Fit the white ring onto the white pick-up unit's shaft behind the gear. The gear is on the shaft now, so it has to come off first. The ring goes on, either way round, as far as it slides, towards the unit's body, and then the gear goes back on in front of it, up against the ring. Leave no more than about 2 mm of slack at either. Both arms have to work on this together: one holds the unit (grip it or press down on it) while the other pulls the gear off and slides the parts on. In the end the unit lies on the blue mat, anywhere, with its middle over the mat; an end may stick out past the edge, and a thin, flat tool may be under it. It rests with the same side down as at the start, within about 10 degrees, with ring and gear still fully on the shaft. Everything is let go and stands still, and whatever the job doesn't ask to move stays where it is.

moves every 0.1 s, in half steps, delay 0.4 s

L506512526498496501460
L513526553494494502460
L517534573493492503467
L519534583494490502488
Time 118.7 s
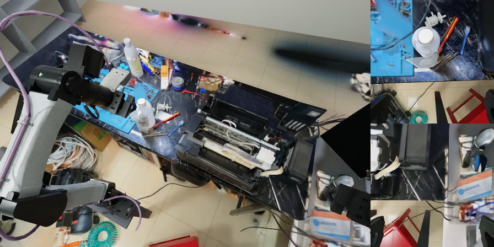C560 R604626265520590539590498457090 L445622342521588543590499456089

L522522584499488503494
L521512582503488501500
L522514584503488501500
L520520585499486503500
L520522580498486501500
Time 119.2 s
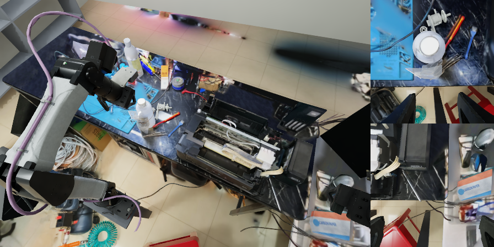C560 R604626265520590539590498457090 L448630352518591536591498459039

L520530578496486502500
L519538572493486503500
L517534562493488503500
L515546552485488506500
L513556542477486507500
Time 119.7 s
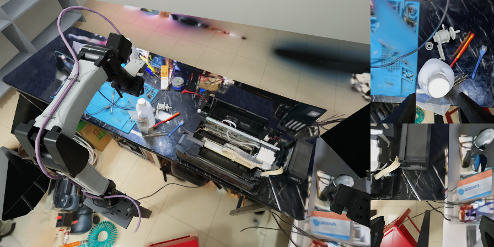C560 R604626265520590539590498457090 L452637368514593534594499465039

L509546527479488507500
L506556515473488509500
L502556504472488510500
L502552506473488509500
L501542497479490507500
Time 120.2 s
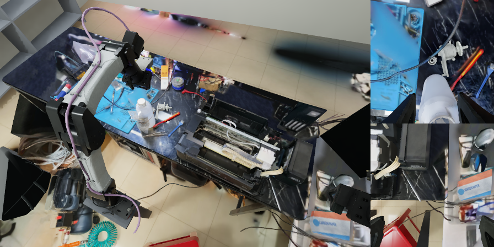C560 R604626265520590539590498457090 L455647382510595529596499471039

L500536489479492507500
L500528489481492506500
L502526495483494505500
L501530493481494506500
L499530487482494508500
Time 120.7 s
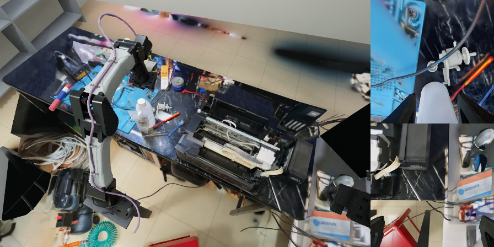C560 R604626265520590539590498457090 L456657387506598518597499477039

L499526487483494507500
L498522486483496507500
L499520487483496507500
L499520487485496506500
L497518482485496506500
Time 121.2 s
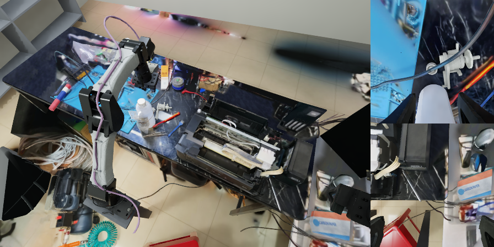C560 R604626265520590539590498457090 L457662389504599512598498480039

L497514477487496505500
L496508480489498505500
L497506482491498504500
L497506482491498504500
L497506482491498504500
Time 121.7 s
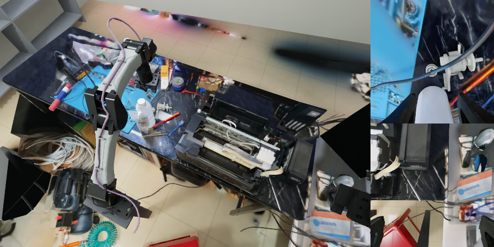C560 R604626265520590539590498457090 L457664390503600508598499481039

L497506482491498504500
L497506482491498504500
L497506482491498504500
L498506486491498504500
L500506489493500503500
L500504494
L498502496
hold
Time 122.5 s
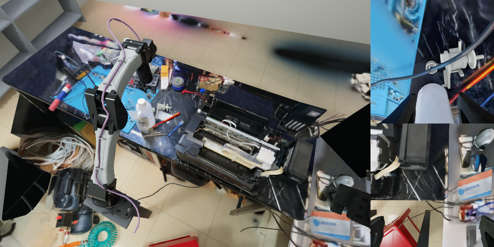C560 R604626265520590539590498457090 L457665388502600506598499482039

hold
hold
hold
hold
hold
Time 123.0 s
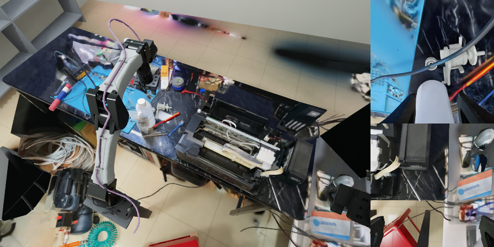C560 R604626265520590539590498457090 L457665388501600504598499482039

hold
hold
hold
L527494491502488499529
L551490481501474497529
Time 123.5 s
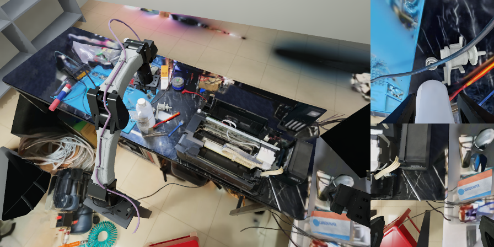C560 R604626265520590539590498457090 L457665388501600503598500482039

L556512483499476498516
L546534490497482499500
L525552498496486500500
L513562505496488500500
L509560511496490500500
L509542511499494498500
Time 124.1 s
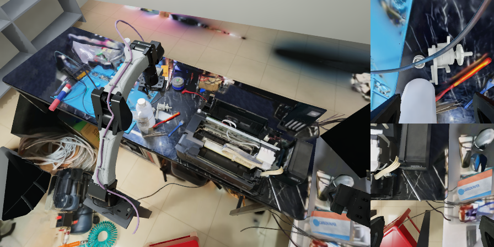C560 R604626265520590539590498457090 L464665385501600503599500488067

L508532510
L508526508501496497500
L509524505
L509524505
L510528502497498499500
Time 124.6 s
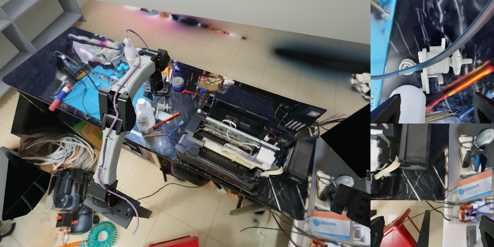C560 R604626265520590539590498457090 L466675385499600499600501493067

L509530501
L512530502
L510518502
L508510503
L507508501
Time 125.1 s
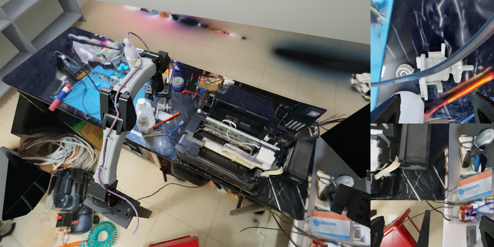C560 R604626265520590539590498457090 L467678386499600499600501494067

L504508500
L504508498
L504508498
L504508498
L504506498
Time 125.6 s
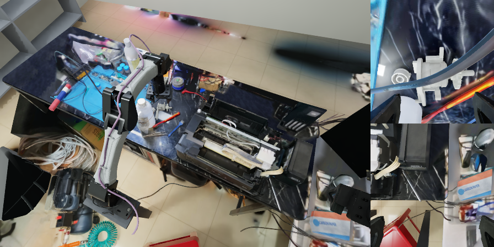C560 R604626265520590539590498457090 L468680386499600499600501494067

L504508498
L504508498
L504508498
L504508498
L504508498
L504506498
L504504498
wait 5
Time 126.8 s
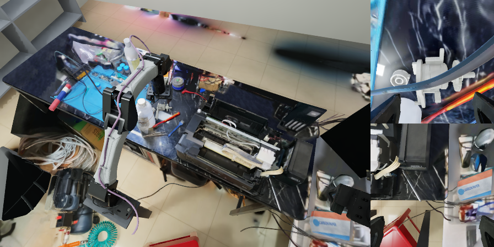C560 R604626265520590539590498457090 L468681386499600499600501494067

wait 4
L502508499
L504516498
L504518500
L504514505
L505510507
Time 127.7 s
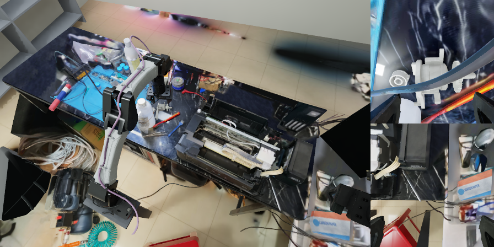C560 R604626265520590539590498457090 L468682386499600499600501494067

L502512506
L502510506
L503508507
L502506506
L502502504
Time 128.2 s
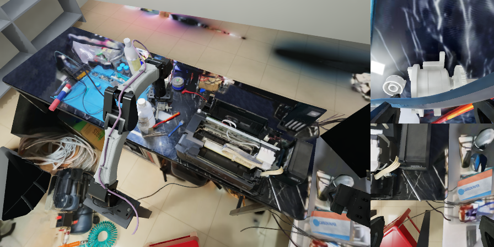C560 R604626265520590539590498457090 L468686385499600497600501494067

L502498504
L502494504
L502494504
L502492504
L502492504
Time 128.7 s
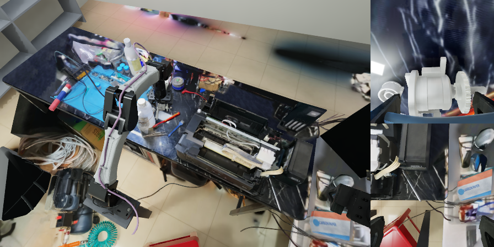C560 R604626265520590539590498457090 L468689385499600498600501494067

L501492502
L501492502
L501492502
L501492502
L501492502
L501492502
L501492502
L501492502502500499495
L501492502502500499495
L501492502502500499492
L501492502502500499492
L501492502502500499492
L501492502502500499492
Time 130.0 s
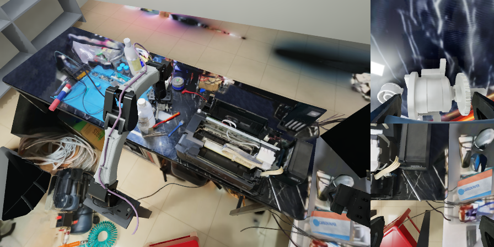C560 R604626265520590539590498457090 L468689385499600498600501494064

L501492502502500499492
L501492502502500499492
L501492502502500499495
L501492502502500499495
L501494502502500499506
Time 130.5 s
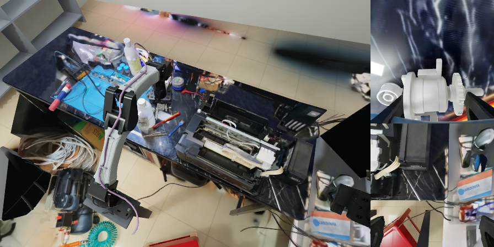C560 R604626265520590539590498457090 L468689385499600498600501494053

L501494502
L501494502
L501494502
L501494502
L501494502
L501494502
L501494502
L501494502
L500496500
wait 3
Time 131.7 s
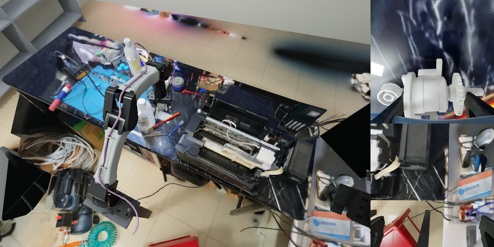C560 R604626265520590539590498457090 L468689386499600499600501494052

hold
L502490506500488500500
L505482511502478499500
L511482521502468499500
L512492523500466500500
L509514516494468502500
L503544501486472504500
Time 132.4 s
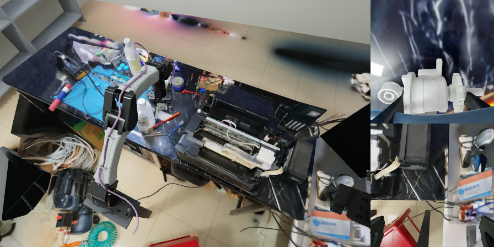C560 R604626265520590539590498457090 L468688386500600500600500497052

L499562492483474505500
L499560492483478507500
L498554494487486505500
L498552496491492504500
L496550491489496505500
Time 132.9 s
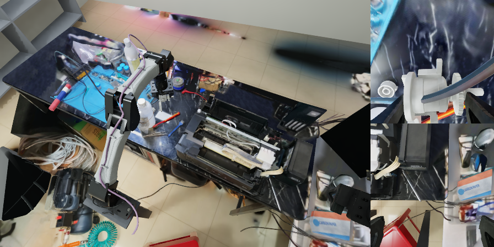C560 R604626265520590539590498457090 L471680393503600507599496515052

L496548491489498505500
L498540494493498503500
L498540494493500503500
L498540494493500503500
L498534496493500503500
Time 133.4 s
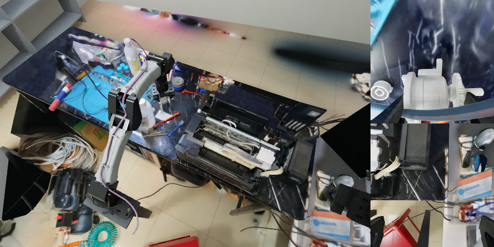C560 R604626265520590539590498457090 L471684392502600505598497522052

L499532498494500502500
L499532498494500502500
L499532498494500502500
L498532496494500502500
L497532497493500503500
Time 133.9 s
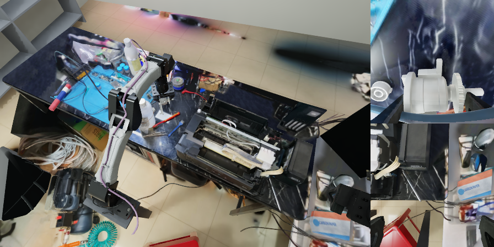C560 R604626265520590539590498457090 L471685392502600504597498522052

L497532497493500503500
L497530497493500503500
L498530494493500503500
L498528494493500503500
L496528495493500503500
L496528495493500503500
L496528495493500503500
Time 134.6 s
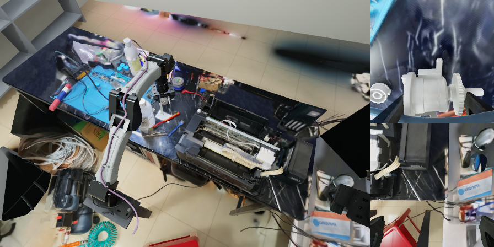C560 R604626265520590539590498457090 L472685392502600504597497522052

L496528495493500503500
L495530493493500503500
L497526493493500503500
L497518493494500502500
L496512495
L496510495
L498510494
L498510494
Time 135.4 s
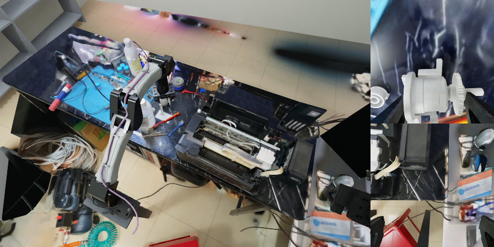C560 R604626265520590539590498457090 L471687392501600503597498522052

L496510495
L496510495
L496510495
L496510495
L496510495
L496510495
L498508494
L498508494497500503514
L498508494497500503512
L498508496496500502507
L498506496
L499506498
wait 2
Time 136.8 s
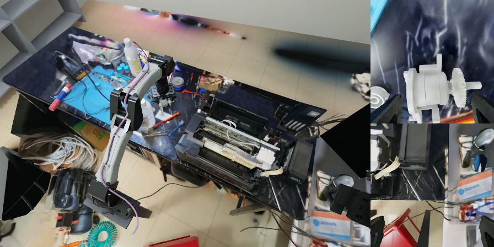C560 R604626265520590539590498457090 L471688392501600502597499522065

hold
L499486498503500501500
L499472498
L498460496504500498500
L498448494506500498500
L496444491508508499500
L494434485510518498500
L492428480514530498500
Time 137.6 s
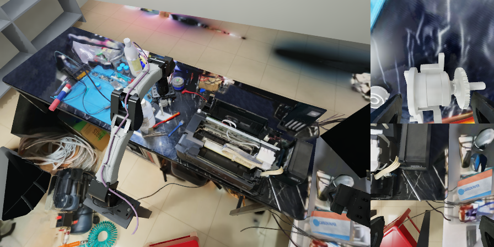C560 R604626265520590539590498457090 L471688391500600501597500522065

L491426484521540498500
L492430486523548499500
L492436490525552498500
L497450503523540499500
L501460513522526500500
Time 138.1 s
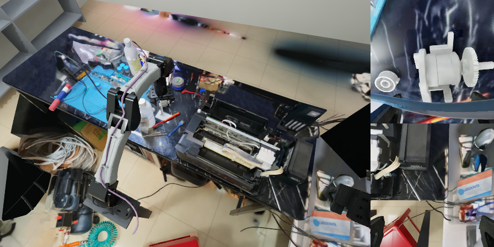C560 R604626265520590539590498457090 L469685386499600498599501515065

L503466518517514499500
L503470512513508501500
L502470510513506501500
L502470510513506499500
L502470510513504499500
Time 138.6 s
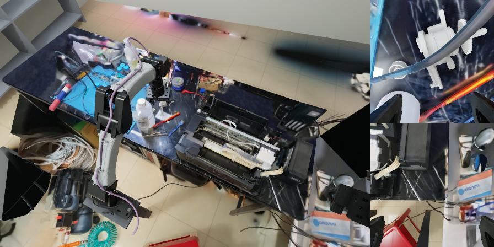C560 R604626265520590539590498457090 L468680383501600503600499494065

L501470508513504499500
L501470508511504500500
L501470508511504500500
L501468508513504499500
L501468508513504499500
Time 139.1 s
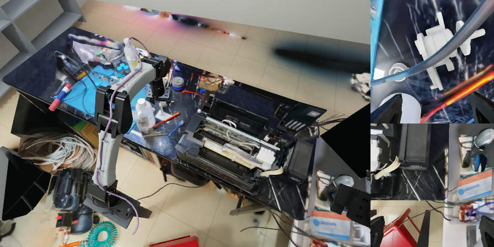C560 R604626265520590539590498457090 L468680383501600504600500493064

L501468508513504499500
L501468508511504500500
L501468508513504499500
L501470508511502500500
L501472508511502500500
L500474506509502501500
L500474506509502501500
L489486509503516501495
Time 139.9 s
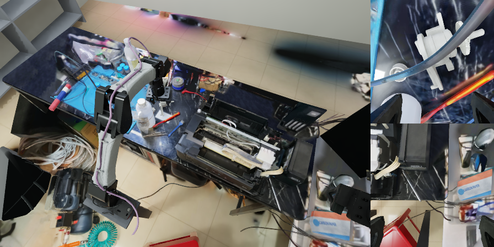C560 R604626265520590539590498457090 L468679383501600505600500492064

L477496512495532504495
L467506514490544506492
L460522512483550507492
L461532501482536508492
L462538492478536509492
L468530492480536508492
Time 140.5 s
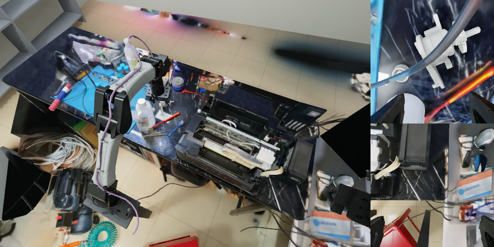C560 R604626265520590539590498457090 L468678384501600505599500483059

L473524498483536507492
L474520496485526506493
L472520494485520506500
L472518494485518506500
L471520497488520507500
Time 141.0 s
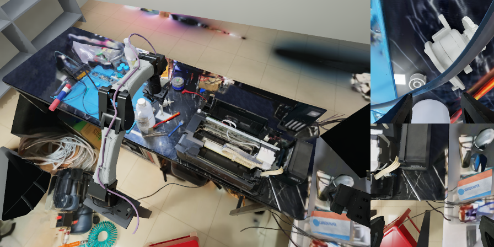C560 R604626265520590539590498457090 L463681386498600498592501461044

L470522495486520508500
L469522493486520508500
L474520496487516505500
L477516492489510505500
L482512492491506504500
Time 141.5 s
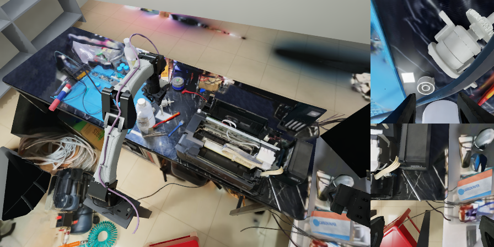C560 R604626265520590539590498457090 L461684387495600493586500449038

L484510494493504505500
L485510495495502504500
L485512495495500504500
L487512495494500502500
L487512495494500502500
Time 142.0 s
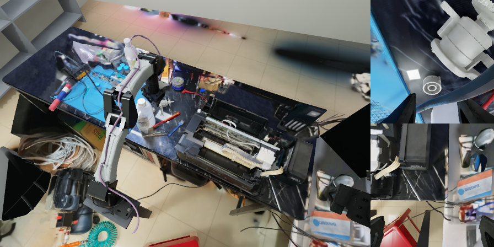C560 R604626265520590539590498457090 L459685386493599490582500442038

L487512495494500502500
L487512495494500502500
L487512495494500502500
L489512494494500502500
L491512495494500502500
L491512495494500502500
L491510495494500502500
L491510495
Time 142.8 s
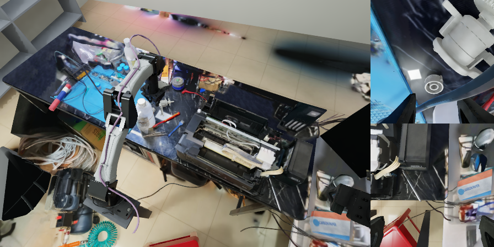C560 R604626265520590539590498457090 L458685387493599490581500442038

L491508495
L492508497
L492508497
L492508497
L492508497
L492508497
L492508497
L492508497
L495506498
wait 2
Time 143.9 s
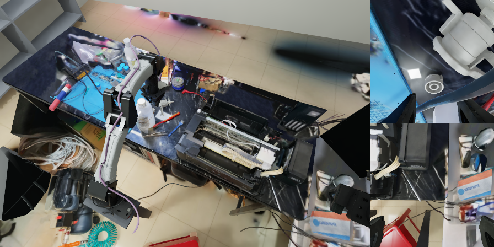C560 R604626265520590539590498457090 L458685386493599489581499442038

hold
L496510495
L492520492
L493518494
L496504506508500499500
L501488517516500496500
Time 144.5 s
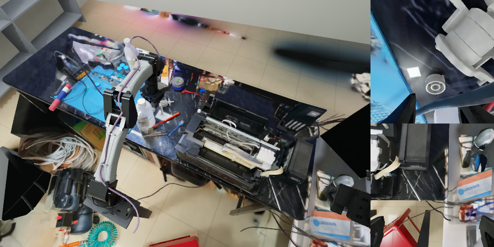C560 R604626265520590539590498457090 L457687386492599487581499442038

L501488513516500496500
L502484514516500496500
L502488514514500496500
L502492514512500497500
L501498513512500497500
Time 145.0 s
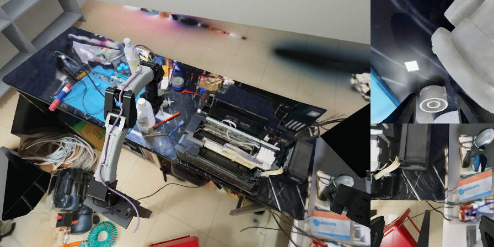C560 R604626265520590539590498457090 L455695382490598481581497442038

L501498513510500498500
L501498513510500498500
L501498513508500499500
L501498513508500499500
L501498513508500499500
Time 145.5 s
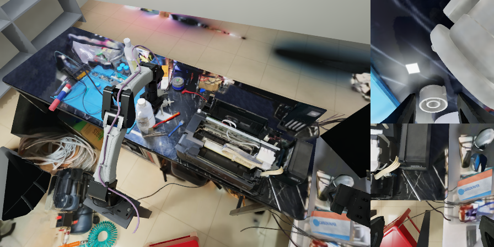C560 R604626265520590539590498457090 L455695382491598484581498442038

L501498513508500499500
L501498513508500499500
L501498513508500499500
L501498513508500499500
L501498513506500500500
L501498513506500498500
L501498513506500498500
L500498511
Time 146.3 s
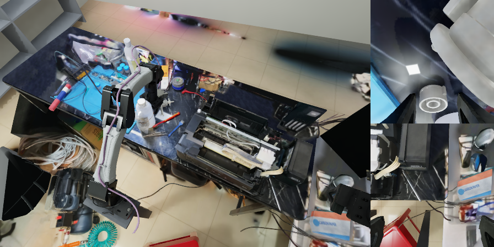C560 R604626265520590539590498457090 L455695382491598485581498442038

L502498510
L502498510
L502498510
L502498510
L502496510
L502498510
L502498510
L502498510
L501496508
L501496508504498498495
L501498508504498498495
L503498507504498498490
L505496507504500498490
L506496504501500497490
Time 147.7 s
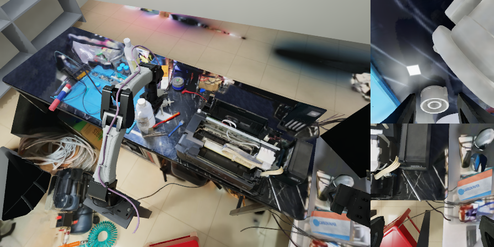C560 R604626265520590539590498457090 L455695382491599486581499441037

L504496500501500497490
L504496500499500498490
L504496500499500498490
L504496498499498498495
L504496498499498498495
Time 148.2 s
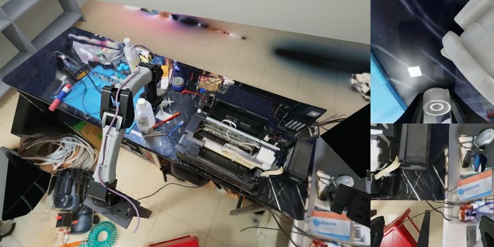C560 R604626265520590539590498457090 L455695383491599487581500442023

L504496498499498498495
L504496498499500498505
L504496498
L504496498
L504496498
